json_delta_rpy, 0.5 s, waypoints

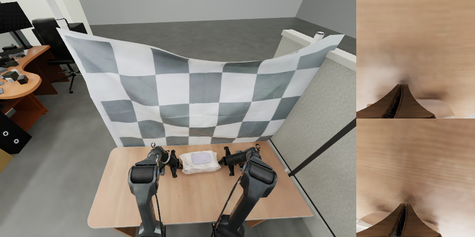R 345 -218 18, 23 54 -81, -96 -1 -28, 0. L 331 29 16, 4 -56 -83, 100 6 1, 0. Camera -83 31 857, 71 0 -71, -3 -100 -3

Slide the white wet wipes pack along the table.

{"right": {"position": {"x": -19.4, "y": -3.9, "z": 2.6}, "rotation": {"roll": 0.3, "pitch": 12.2, "yaw": 0.0}}, "left": {"position": {"x": -14.6, "y": 7.2, "z": 3.9}, "rotation": {"roll": -0.5, "pitch": -0.2, "yaw": -1.8}}}
